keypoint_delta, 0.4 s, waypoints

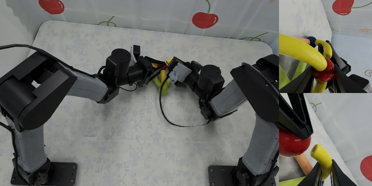R 127 632 405, -49 23 84, 53 -69 50, 17. L 69 615 369, 86 30 41, 27 -95 13, 34. Camera 696, -1 92 40, 100 1 0

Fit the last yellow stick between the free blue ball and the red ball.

R503493499508480512489502493 L500496500491532495509467505
